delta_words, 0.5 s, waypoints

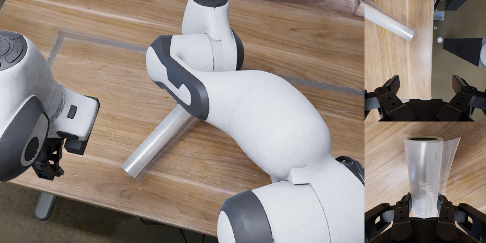R 14 951 478, -12 97 -19, 73 -5 -68, 38. L -219 748 279, 0 100 -1, -22 -1 -98, 85. Camera 1042, 0 91 41, 100 0 0

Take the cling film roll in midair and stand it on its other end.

R right 126 up 132 near 48 tipaway 14 cw 12 tipright 28 close 38
